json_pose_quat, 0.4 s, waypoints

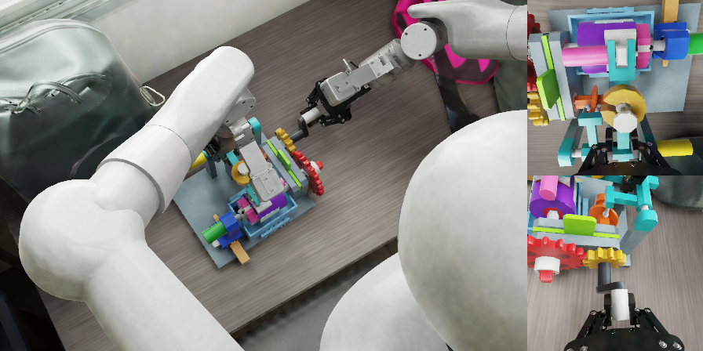R 433 -137 94, 15 72 -68, 96 5 26, 19. L 439 35 121, 0 0 -100, -5 100 0, 20. Camera 52 198 1220, 27 -16 -95, -51 -86 0
{"right": {"position": [0.433, -0.137, 0.094], "rotation": [0.192, -0.592, -0.699, -0.351], "gripper": 0.019}, "left": {"position": [0.439, 0.035, 0.121], "rotation": [0.001, -0.025, 1.000, 0.001], "gripper": 0.020}}

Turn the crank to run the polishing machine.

{"right": {"position": [0.410, -0.138, 0.093], "rotation": [0.192, -0.595, -0.700, -0.346], "gripper": 0.033}, "left": {"position": [0.438, 0.031, 0.122], "rotation": [0.000, -0.025, 1.000, 0.001], "gripper": 0.019}}
